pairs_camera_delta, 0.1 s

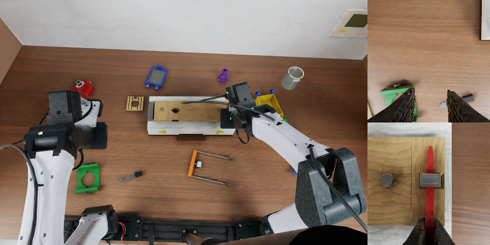R 166 -14 841, -3 -1 100, 100 0 3, 6. L -249 35 685, -1 3 100, 100 2 1, 27. Camera 836, 2 -45 -89

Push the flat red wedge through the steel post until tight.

R: position x=+0 y=-3 z=+0 rotation rx=+0.5 ry=+0.1 rz=+0.1 grip=-6 | L: position x=+0 y=+0 z=+0
